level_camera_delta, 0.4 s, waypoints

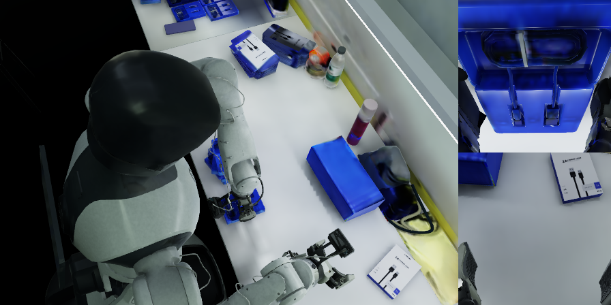R 311 1129 315, 73 57 39, 48 -2 -88, 120. L 51 1343 572, 0 100 0, -35 0 94, 106. Camera 1348, 0 86 51, 100 0 0

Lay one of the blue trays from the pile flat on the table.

L501500500501500500514
